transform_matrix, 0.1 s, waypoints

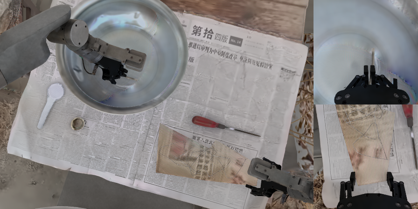R 307 -330 61, 3 50 -87, 100 -8 -1, 62. L 465 104 82, 0 -44 -90, -100 -1 0, 4. Camera 234 -70 1137, 16 5 -99, 31 -95 0
right matrix: 0.076 0.997 0.030 0.307 0.862 -0.081 0.500 -0.330 0.500 -0.012 -0.866 0.061; gripper: 0.062
left matrix: 0.006 -1.000 0.000 0.465 -0.898 -0.005 -0.440 0.104 0.440 0.002 -0.898 0.082; gripper: 0.004

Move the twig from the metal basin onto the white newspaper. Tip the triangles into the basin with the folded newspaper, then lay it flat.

right matrix: 0.069 0.997 0.037 0.311 0.858 -0.078 0.507 -0.331 0.508 -0.003 -0.861 0.076; gripper: 0.045
left matrix: 0.007 -1.000 0.004 0.464 -0.895 -0.008 -0.446 0.104 0.446 0.000 -0.895 0.096; gripper: 0.000
